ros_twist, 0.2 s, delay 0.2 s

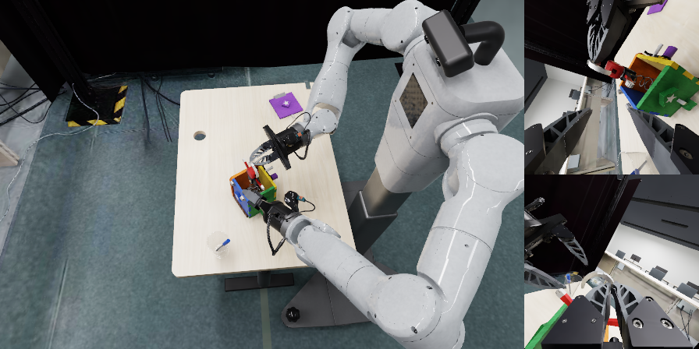R 414 -68 228, 88 47 0, 42 -79 45, 5. L 428 34 194, 60 -72 -34, -47 2 -88, 59. Camera 428 470 1071, -4 -50 -86, -100 9 0

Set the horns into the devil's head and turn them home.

right_twist: {linear: {x: 0.000, y: 0.000, z: 0.000}, angular: {x: 0.00, y: 0.00, z: 0.00}}
right_gripper: {position: 0.000}
left_twist: {linear: {x: 0.000, y: 0.000, z: 0.000}, angular: {x: 0.00, y: 0.00, z: 0.00}}
left_gripper: {position: 0.060}
